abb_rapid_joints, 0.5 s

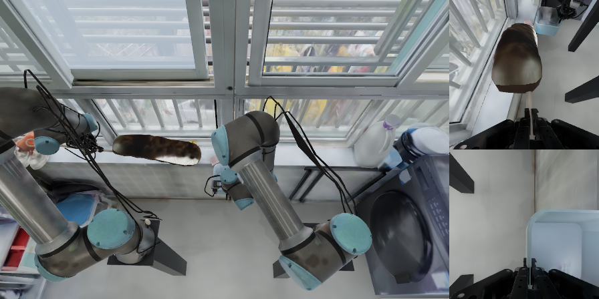R joints 123 -17 115 -195 -94 123, 341 9 7, 15 0 -99, 99 0 15, 4. L joints 120 -55 113 -140 -113 -72, 436 637 289, 9 -39 -92, -97 -23 0, 6. Camera -171 -5 1310, 52 3 -86, 3 -100 -2
T_ROB_R: MoveAbsJ [123.3,-16.6,115.0,-195.5,-94.3,123.3], vmax, fine, tool0;
T_ROB_R: g_MoveTo 4.3;
T_ROB_L: MoveAbsJ [120.2,-55.4,112.7,-140.0,-112.8,-71.7], vmax, fine, tool0;
T_ROB_L: g_MoveTo 6.0;

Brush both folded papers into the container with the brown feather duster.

T_ROB_R: MoveAbsJ [123.6,-15.8,114.1,-195.2,-94.3,123.6], vmax, fine, tool0;
T_ROB_R: g_MoveTo 0.0;
T_ROB_L: MoveAbsJ [119.7,-55.9,113.7,-141.4,-113.0,-73.2], vmax, fine, tool0;
T_ROB_L: g_MoveTo 0.2;
